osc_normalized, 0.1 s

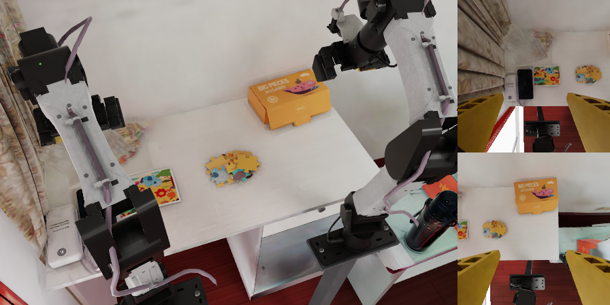R 268 -285 314, 46 -1 -89, -2 -100 0, 94. L 277 279 311, 45 -2 -89, -1 -100 2, 94. Camera -301 187 852, 61 -21 -77, -33 -94 0

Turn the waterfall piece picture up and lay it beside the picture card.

[0.009, 0.031, -0.026, 0.004, 0.009, 0.023, -1.00, 0.000, 0.000, 0.000, 0.000, 0.000, 0.000, -1.00]
